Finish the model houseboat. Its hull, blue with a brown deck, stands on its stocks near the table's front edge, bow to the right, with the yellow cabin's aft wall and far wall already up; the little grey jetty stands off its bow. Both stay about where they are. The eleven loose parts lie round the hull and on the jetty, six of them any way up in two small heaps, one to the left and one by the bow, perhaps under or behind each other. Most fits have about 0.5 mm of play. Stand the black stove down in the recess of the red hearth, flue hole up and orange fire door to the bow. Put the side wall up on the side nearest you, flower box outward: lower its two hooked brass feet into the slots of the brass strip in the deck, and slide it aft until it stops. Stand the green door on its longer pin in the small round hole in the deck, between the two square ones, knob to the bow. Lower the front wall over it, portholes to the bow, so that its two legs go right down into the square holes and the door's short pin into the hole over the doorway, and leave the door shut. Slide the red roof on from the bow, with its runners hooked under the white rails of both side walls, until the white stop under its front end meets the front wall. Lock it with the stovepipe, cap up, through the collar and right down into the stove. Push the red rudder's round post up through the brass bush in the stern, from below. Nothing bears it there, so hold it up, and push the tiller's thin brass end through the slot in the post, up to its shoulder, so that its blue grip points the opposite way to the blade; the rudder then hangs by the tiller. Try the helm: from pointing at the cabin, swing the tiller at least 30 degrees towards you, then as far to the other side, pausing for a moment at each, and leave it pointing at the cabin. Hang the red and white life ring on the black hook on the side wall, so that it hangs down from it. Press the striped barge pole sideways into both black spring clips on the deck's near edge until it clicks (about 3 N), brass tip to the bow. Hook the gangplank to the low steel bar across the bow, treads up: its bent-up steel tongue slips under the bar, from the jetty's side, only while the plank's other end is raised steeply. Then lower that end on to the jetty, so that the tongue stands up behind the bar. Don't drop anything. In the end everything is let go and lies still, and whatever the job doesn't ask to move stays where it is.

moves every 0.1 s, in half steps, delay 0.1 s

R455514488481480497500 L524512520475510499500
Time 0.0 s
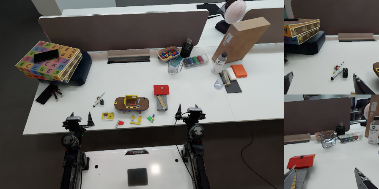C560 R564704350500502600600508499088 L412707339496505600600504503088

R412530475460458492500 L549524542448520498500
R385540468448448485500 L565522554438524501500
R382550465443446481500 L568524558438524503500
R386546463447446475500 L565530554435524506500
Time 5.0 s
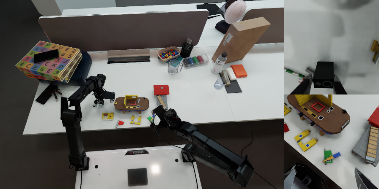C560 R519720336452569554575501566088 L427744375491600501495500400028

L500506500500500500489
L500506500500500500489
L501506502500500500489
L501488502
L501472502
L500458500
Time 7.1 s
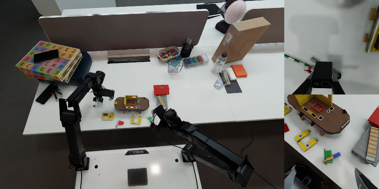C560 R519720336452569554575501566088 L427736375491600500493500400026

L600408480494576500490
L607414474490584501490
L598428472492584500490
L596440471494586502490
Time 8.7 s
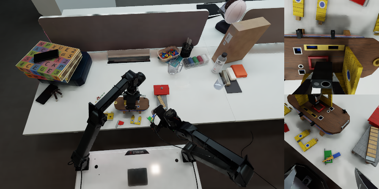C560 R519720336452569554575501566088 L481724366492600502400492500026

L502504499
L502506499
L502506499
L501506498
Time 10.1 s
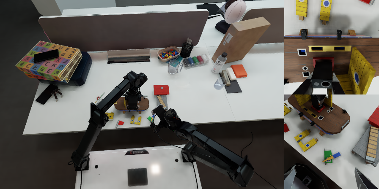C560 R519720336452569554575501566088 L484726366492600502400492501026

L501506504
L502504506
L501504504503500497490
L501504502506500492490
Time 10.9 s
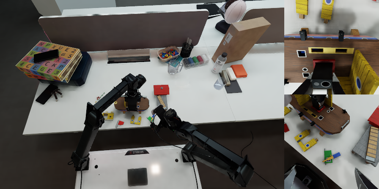C560 R519720336452569554575501566088 L484727366497600508400497501026

L500502500505500495490
hold
hold
hold
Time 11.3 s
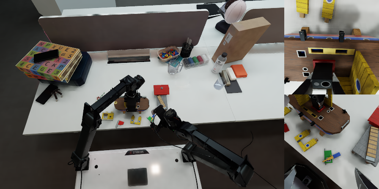C560 R519720336452569554575501566088 L484727366500599510400500501026

L500502500499498498514
L500502500499498498508
L500500500499500498505
hold
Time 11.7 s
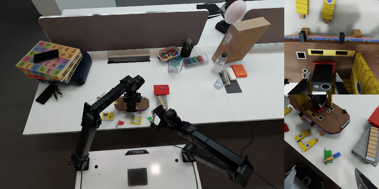C560 R519720336452569554575501566088 L484728366500600510400500501035

hold
hold
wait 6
L499470496
L498438492
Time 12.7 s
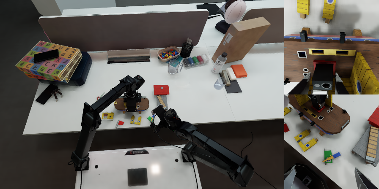C560 R519720336452569554575501566088 L484727366501599510400501501034

L457422495
L414428497
L380458494497500505504
L366486488497502505500
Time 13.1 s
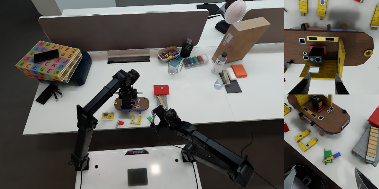C560 R519720336452569554575501566088 L475714365502599511400502501035

L378524474497504505505
L392546470
L409572463
L417582463504504499500
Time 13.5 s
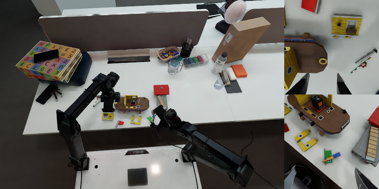C560 R519720336452569554575501566088 L451718359499600508400499501039

L429594462504504499500
L435600462
L465564481
L492522500
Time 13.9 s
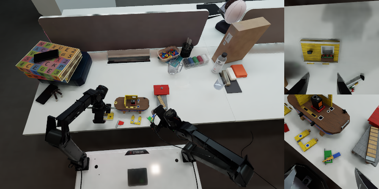C560 R519720336452569554575501566088 L436736350499600507400499502039

L503500512
hold
hold
hold
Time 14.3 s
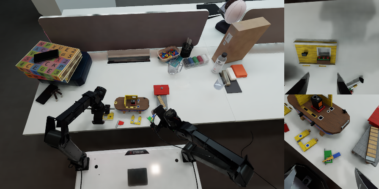C560 R519720336452569554575501566088 L436737351500600510400500502039

L502524501
L505546505
L504550505
L502538508
L502526506
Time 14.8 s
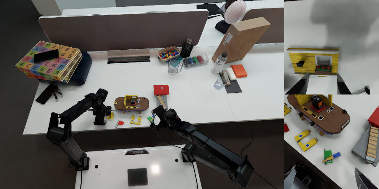C560 R519720336452569554575501566088 L437744351500600509400500502039

L501524504
L498514501
L498508501
L499504498501500502475
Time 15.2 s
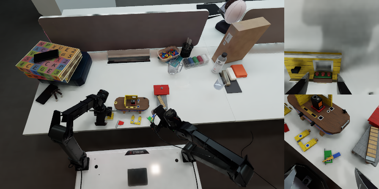C560 R519720336452569554575501566088 L437747352500600509400500502039

L499502498501500502475
L499504498498500501484
L497504497498500501489
L497504497498500501489
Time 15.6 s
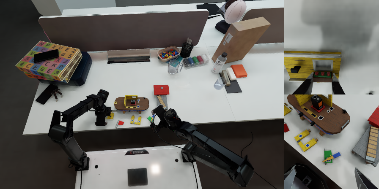C560 R519720336452569554575501566088 L437747352500599510400500503026

L497504497498500501489
L499486496
L499468498
L500456500
L499450504
L499466502
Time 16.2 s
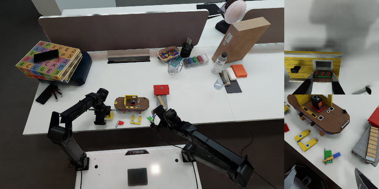C560 R519720336452569554575501566088 L437742352500600509400499503026

L500482500
L501492502
L501492504
L501492504
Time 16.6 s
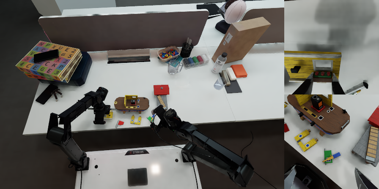C560 R519720336452569554575501566088 L437740351499600508400499503026

L501492504
L501492504
L501496502
hold
hold
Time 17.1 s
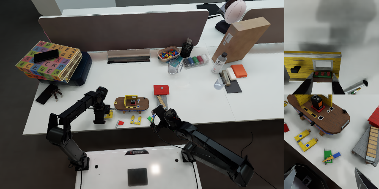C560 R519720336452569554575501566088 L437739352500600509400499503026

hold
L517460481516476500490
L536422459533454499490
L548406457543438492490
L544418463544430488490
L539432470544428479490
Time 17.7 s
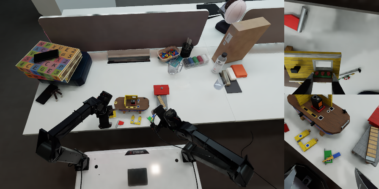C560 R519720336452569554575501566088 L445725345498596529402504479026

L539438475546428472490
L539446483546430464490
L541450491546432458490
L541456497545436452490
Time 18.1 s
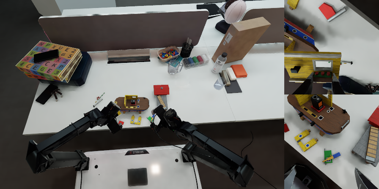C560 R519720336452569554575501566088 L453714339496585553420529448026

L540460501544440448490
L539468506542444443490
L540472508543446438490
L539476512540448435490
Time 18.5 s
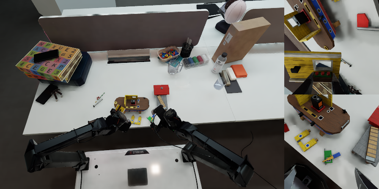C560 R519720336452569554575501566088 L461708338498570572454563438026

L539480514539450431490
L538488516538454427490
L538490518537458425490
L539494522534462422490
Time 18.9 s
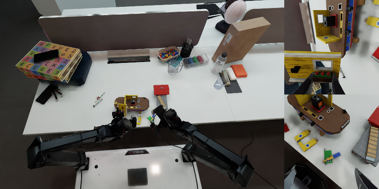C560 R519720336452569554575501566088 L468707339501553585499585447026

L540498524532464420490
L537502527529466417490
L537506527529468417490
L535510530528470415490
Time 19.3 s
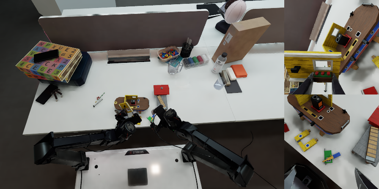C560 R519720336452569554575501566088 L475710343503537593547582466026

L533512530528472413490
L532516533525476410490
L530520533523478411490
L529528538520480409490
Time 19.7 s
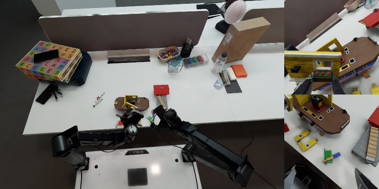C560 R519720336452569554575501566088 L482715348505522597584552484026

L526534542520482409490
L520534542515486427490
L515532539512492445490
L507516525508496469490
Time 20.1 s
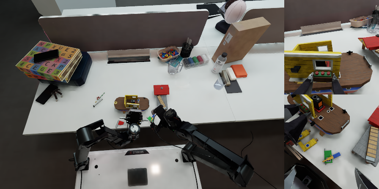C560 R519720336452569554575501566088 L487724355503512599599511496026

L501504510506498484490
L499492502504498491490
L500494500503498495490
hold
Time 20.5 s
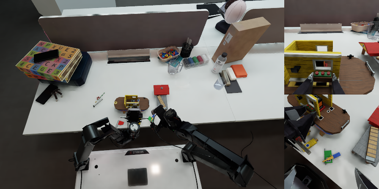C560 R519720336452569554575501566088 L487726358502510600600503498026

hold
hold
hold
hold
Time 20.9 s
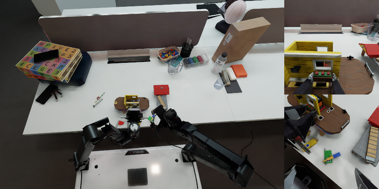C560 R519720336452569554575501566088 L487725358501509600600501499026

hold
L499502498
L498504494501498498490
L498504494
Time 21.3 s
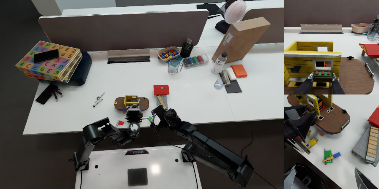C560 R519720336452569554575501566088 L487725358501508600600501499026

hold
hold
hold
hold
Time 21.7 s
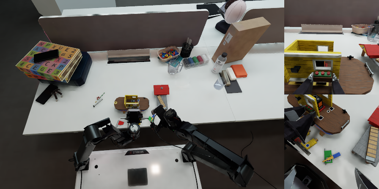C560 R519720336452569554575501566088 L487726357500508600600500500026

L501506502
L501510502498500501490
L501510502
L501508502
L501508502
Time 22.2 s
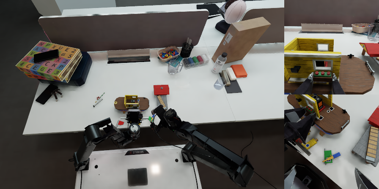C560 R519720336452569554575501566088 L487727357500508600600500500026

L500506500
L500506500
L502508499
L502508499
L500506500
L500506500
L500506500
L500506500
L500506500
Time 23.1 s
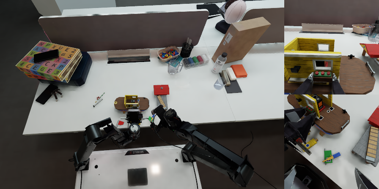C560 R519720336452569554575501566088 L487727357500508600600499501026

L502502499499502502490
L503500497497504503490
L505500496
L505502496
L503504497
L501504498
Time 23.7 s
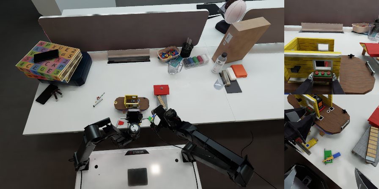C560 R519720336452569554575501566088 L487727357500509600600499500026

L501504498
L501504498
L501504498
L501504498
L501504498
hold
L504492499
L504492499
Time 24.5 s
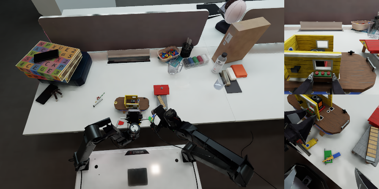C560 R519720336452569554575501566088 L487728357501510599600501498026

L502494499
L502494499
L502494499
L502494499
L502496499
L502496499
L502496499
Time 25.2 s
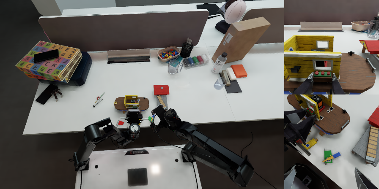C560 R519720336452569554575501566088 L487728357501510599600501499026

hold
hold
L498502501502500499490
L494508502
L492510502
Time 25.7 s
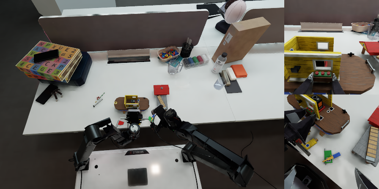C560 R519720336452569554575501566088 L487727357501509600600499499026

L488510501
L482508503497498505490
L480508502498498507490
L482508503498496507490
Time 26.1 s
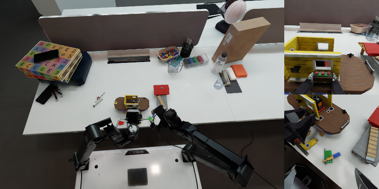C560 R519720336452569554575501566088 L486727357503508600600498497026

L483508505498494507490
L483508505497494505490
L483508505497494505490
L483510505499494504490
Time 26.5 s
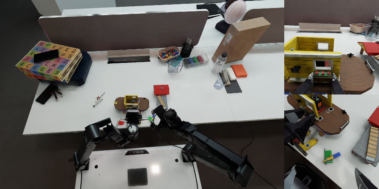C560 R519720336452569554575501566088 L486727357504508600600498496026

L483510505500494506490
L485508504499494504490
L488508503497494505490
L490508501497496505490
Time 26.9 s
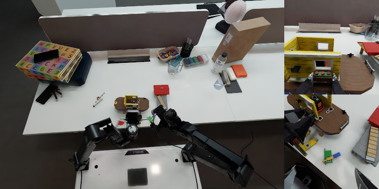C560 R519720336452569554575501566088 L486727356504508600600498496026

L490506501
L492502500
hold
hold
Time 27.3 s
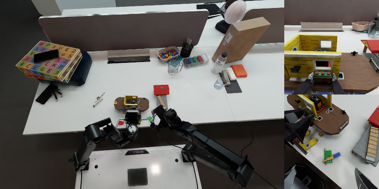C560 R519720336452569554575501566088 L485729357502509600600501498026

L494500502
L490502501499502498490
L492500500
L496500499
L496500499
L496500501
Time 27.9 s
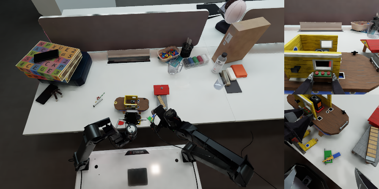C560 R519720336452569554575501566088 L484729356504509599600500496026

L496500501
L496500501
L496502501
L496500501
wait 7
L496500501500498500514
L498500501500498500510
L498500501500500500506
L506500498
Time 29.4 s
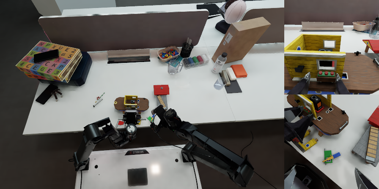C560 R519720336452569554575501566088 L483729357502509600600500498036

L506500500
L506500500
L506500500
L506500498
L506500498
L506500498
L506500498
L506500498
L504500499
L504500499
L504498501
L504498501
L504498501
L504498499
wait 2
L494496471497498497500
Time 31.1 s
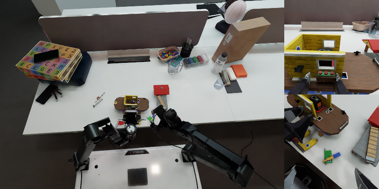C560 R519720336452569554575501566088 L483729357503510600600500497035

L487494439496498493500
L442496448479490469500
L400498476464484446500
L390506500454478434493
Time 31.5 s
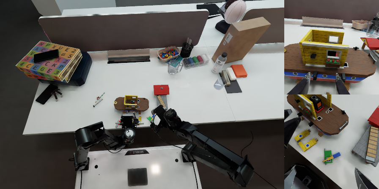C560 R519720336452569554575501566088 L477726349503517599599488499035

L401522503451476435493
L414526503449470435494
L418526504449466437500
L424524509452460439500
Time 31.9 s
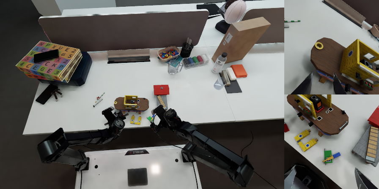C560 R519720336452569554575501566088 L459727351499544590584451525028

L426522510454458440500
L430522511457454442500
L435522512457452442500
L438522515459448443494
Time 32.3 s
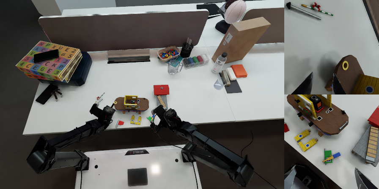C560 R519720336452569554575501566088 L444730354497568573548437561028

L440520515462446444494
L444522516462444446500
L445522518462444446500
L447522519463442448500
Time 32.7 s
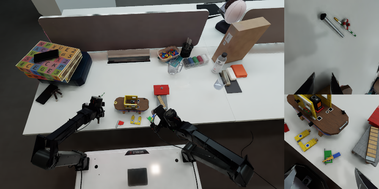C560 R519720336452569554575501566088 L433732359501584555500445584022

L447520519463440450500
L452520520465438450500
L452520520465436450500
L452522522465436450500
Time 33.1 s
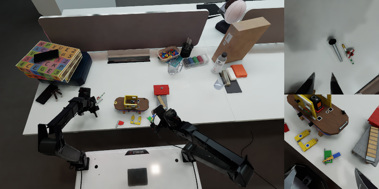C560 R519720336452569554575501566088 L422735364510592538453470583022

L453522526463436450500
L476514511474460468500
L497506497487482485500
L510500491495496495500
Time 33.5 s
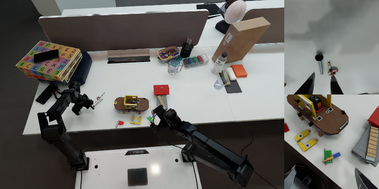C560 R519720336452569554575501566088 L413738369521594528424497565022

L507500494
L505502495
L505500495
L505500495
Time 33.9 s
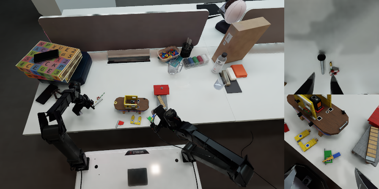C560 R519720336452569554575501566088 L413738369521594528423499564022

L503500497
hold
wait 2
L507520504500504500500
L515542508500508500500
